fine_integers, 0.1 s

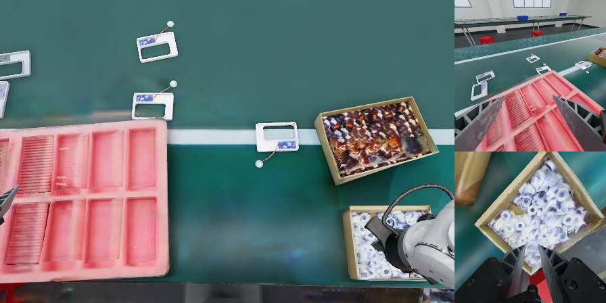R 159 -314 75, -1 0 -100, -67 -74 1, 20. L 262 386 196, 75 -35 -56, -41 -91 1, 83. Camera 119 -15 831, 30 0 -95, 1 -100 0
15870,-31442,7500,29272,-11273,-97,2006,26233,38576,19590,25508,-5494,13498,8260

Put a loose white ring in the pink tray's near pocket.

18614,-27539,9788,29930,-9404,-17,152,26233,38576,19590,25508,-5494,13498,8260
